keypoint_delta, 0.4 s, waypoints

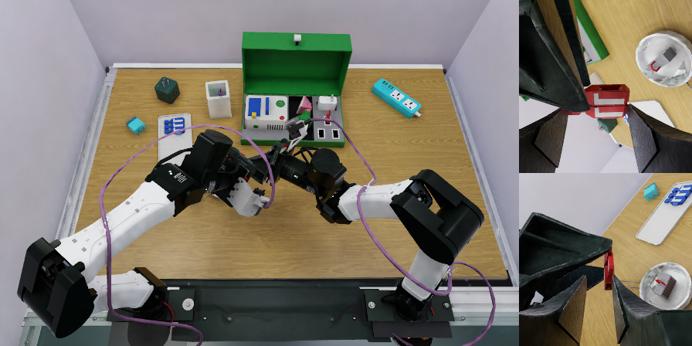R -31 763 462, -88 -5 48, 31 69 65, 26. L -65 774 467, 45 72 53, -49 70 -53, 61. Camera 947, 0 87 49, 100 0 0

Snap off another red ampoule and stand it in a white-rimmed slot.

R497507501500505502506512506 L502500499524470521484526477
